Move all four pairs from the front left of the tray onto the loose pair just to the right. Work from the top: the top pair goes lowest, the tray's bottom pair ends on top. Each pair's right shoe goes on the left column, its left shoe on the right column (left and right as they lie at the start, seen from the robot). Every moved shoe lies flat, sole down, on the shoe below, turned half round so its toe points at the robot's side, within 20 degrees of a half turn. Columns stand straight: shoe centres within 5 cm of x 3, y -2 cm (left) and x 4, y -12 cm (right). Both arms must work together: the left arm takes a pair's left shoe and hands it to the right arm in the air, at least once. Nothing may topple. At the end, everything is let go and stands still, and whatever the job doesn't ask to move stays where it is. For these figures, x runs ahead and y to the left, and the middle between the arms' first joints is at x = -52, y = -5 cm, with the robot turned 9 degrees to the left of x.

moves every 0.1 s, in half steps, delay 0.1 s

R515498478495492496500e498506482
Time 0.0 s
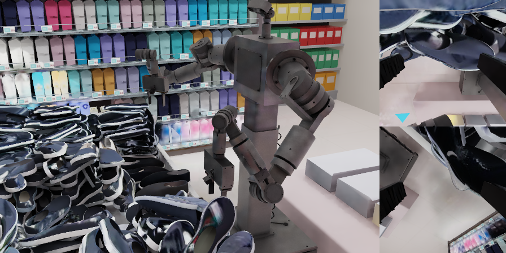C521 R449683818503600500414503551096e454666868 L525696560499600501465499594096e572684555

R555490424480474486500e494524440
R599476381466454477500e495538398
R624462377461446473500e501542377
R619458403464450476500e509536384
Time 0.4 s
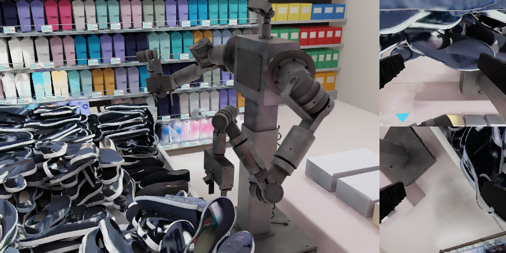C521 R465679799518597485406522525096e454671855 L525696560499600501465499594096e572684555

R578470443476468485500e509522422
R528488481491488495500e505508470
R503498497
hold
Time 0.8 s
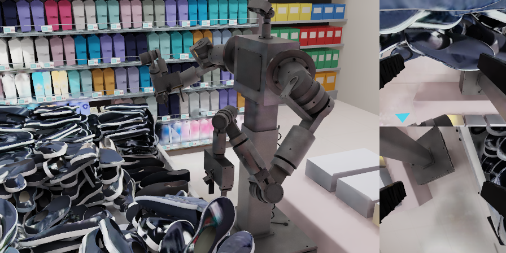C521 R479674789531592476406533502096e455676840 L525696560499600501465499594096e572684555

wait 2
R497500490e500500494
R493496461492498497500e500502477
R485490424484496496500e503504456
R476486391480496497500e502504437
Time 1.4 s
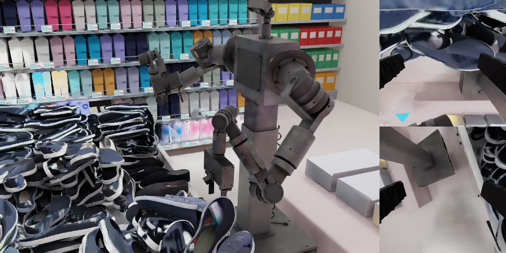C521 R477673782532590472406534500096e455676836 L525696560499600501465499594096e572684555

R470484366477494500500e506502419
R465488351476492502500e508498407
R461492339477490504500e513494400
R463498333481490510500e518490392
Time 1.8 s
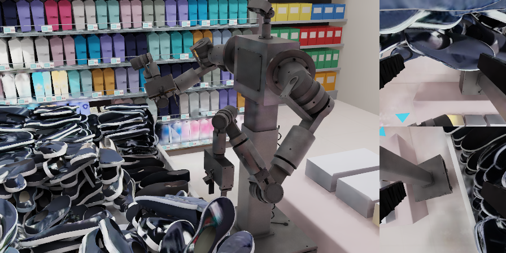C521 R469671751533584458406532489096e457676818 L525696560499600501465499594096e572684555

R466504336486488516500e525484392
R472512345489486519500e530482396
R480520358492486521500e533480405
R486524376496484522500e534478414
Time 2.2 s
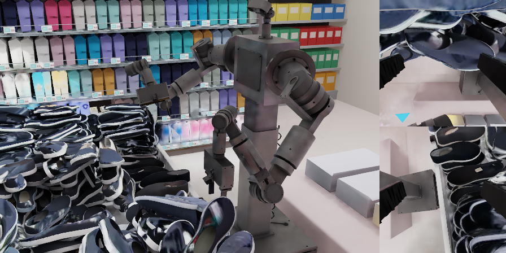C521 R461673716526584452404517478096e462673796 L525696560499600501465499594096e572684555

R492524395501484522500e532476424
R496522418503486520500e526478439
R500516442503488516500e522484457
R501510468501494509500e513492475
